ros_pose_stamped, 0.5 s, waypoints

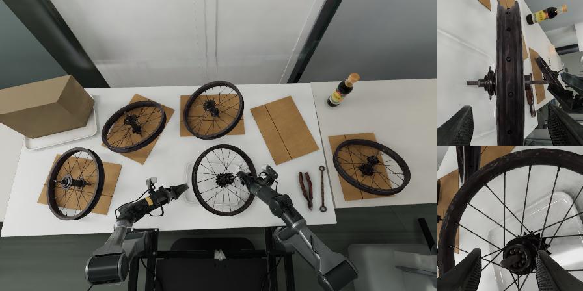R 231 -133 181, 59 47 -65, -33 -60 -73, 44. L 199 119 166, 47 -82 -32, -12 -42 90, 61. Camera 0 -10 1193, 34 -2 -94, -3 -100 1
right_pose: {position: {x: 0.2310, y: -0.1335, z: 0.1807}, orientation: {x: -0.865, y: 0.281, z: -0.232, w: 0.345}}
right_gripper: {position: 0.0440}
left_pose: {position: {x: 0.1990, y: 0.1189, z: 0.1658}, orientation: {x: 0.809, y: 0.083, z: 0.238, w: 0.531}}
left_gripper: {position: 0.0615}

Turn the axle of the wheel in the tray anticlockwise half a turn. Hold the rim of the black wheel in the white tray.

right_pose: {position: {x: 0.2383, y: -0.1326, z: 0.1802}, orientation: {x: -0.793, y: 0.528, z: -0.048, w: 0.299}}
right_gripper: {position: 0.0438}
left_pose: {position: {x: 0.1989, y: 0.1187, z: 0.1657}, orientation: {x: 0.809, y: 0.082, z: 0.237, w: 0.531}}
left_gripper: {position: 0.0620}
